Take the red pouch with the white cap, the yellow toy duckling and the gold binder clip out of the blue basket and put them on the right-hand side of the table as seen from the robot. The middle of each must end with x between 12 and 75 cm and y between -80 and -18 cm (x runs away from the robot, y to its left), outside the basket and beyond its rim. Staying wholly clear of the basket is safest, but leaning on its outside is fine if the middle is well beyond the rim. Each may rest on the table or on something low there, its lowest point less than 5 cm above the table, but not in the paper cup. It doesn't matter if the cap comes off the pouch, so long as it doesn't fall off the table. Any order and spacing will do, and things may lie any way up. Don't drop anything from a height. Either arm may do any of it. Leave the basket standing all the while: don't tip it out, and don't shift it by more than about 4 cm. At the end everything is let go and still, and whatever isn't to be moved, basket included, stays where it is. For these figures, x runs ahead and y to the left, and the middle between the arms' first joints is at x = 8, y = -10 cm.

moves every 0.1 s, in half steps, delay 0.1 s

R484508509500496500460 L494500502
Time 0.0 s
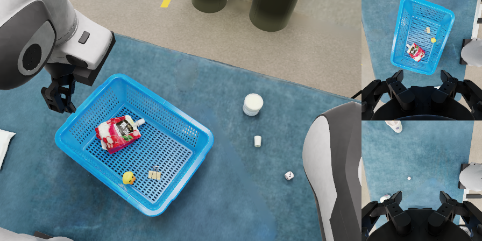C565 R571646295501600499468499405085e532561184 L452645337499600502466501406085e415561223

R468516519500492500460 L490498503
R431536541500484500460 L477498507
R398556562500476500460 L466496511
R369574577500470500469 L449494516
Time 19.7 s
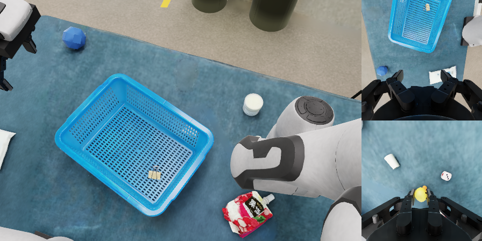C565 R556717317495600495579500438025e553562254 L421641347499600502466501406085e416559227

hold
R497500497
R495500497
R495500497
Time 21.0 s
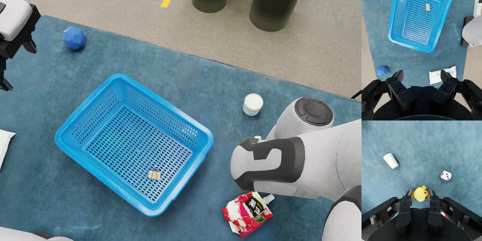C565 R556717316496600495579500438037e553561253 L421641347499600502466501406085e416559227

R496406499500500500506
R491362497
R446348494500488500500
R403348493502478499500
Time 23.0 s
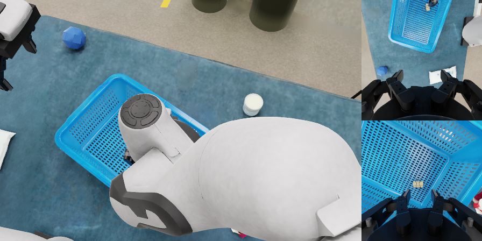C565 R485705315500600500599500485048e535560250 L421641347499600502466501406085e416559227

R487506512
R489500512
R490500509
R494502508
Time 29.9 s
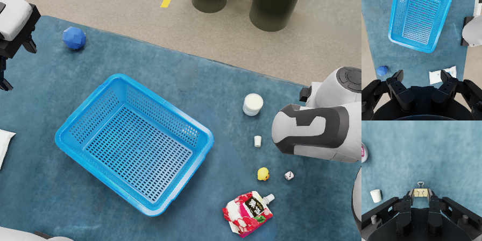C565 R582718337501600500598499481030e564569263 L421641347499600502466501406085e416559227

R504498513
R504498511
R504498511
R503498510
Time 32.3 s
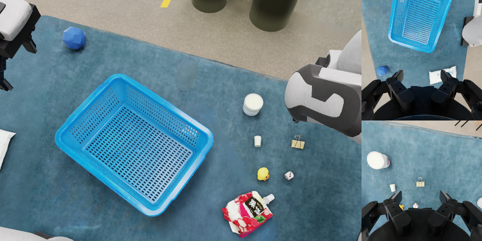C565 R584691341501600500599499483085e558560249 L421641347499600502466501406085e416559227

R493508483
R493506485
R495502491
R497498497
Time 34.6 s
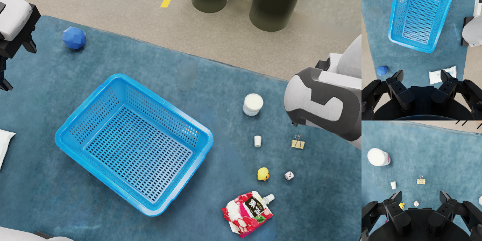C565 R583691339500600500598500483085e557559248 L421641347499600502466501406085e416559227

done
